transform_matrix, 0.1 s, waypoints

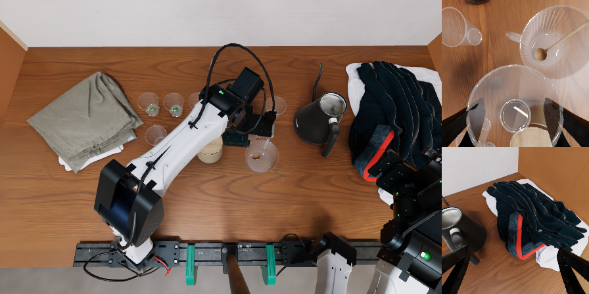R 199 -388 270, 70 -50 -50, -58 -81 0, 95. L 335 -36 146, 16 -29 -94, -97 11 -20, 65. Camera 60 32 786, 33 -1 -94, 0 -100 0
right matrix: 0.405 -0.583 0.704 0.199 -0.293 -0.812 -0.504 -0.388 0.866 -0.002 -0.500 0.270; gripper: 0.095
left matrix: -0.165 -0.973 0.159 0.335 -0.950 0.114 -0.289 -0.036 0.263 -0.199 -0.944 0.146; gripper: 0.065

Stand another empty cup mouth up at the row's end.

right matrix: 0.402 -0.585 0.704 0.199 -0.299 -0.811 -0.503 -0.387 0.866 -0.008 -0.500 0.270
left matrix: 0.077 -0.986 0.149 0.432 -0.643 -0.164 -0.748 -0.065 0.762 -0.038 -0.646 0.120; gripper: 0.063
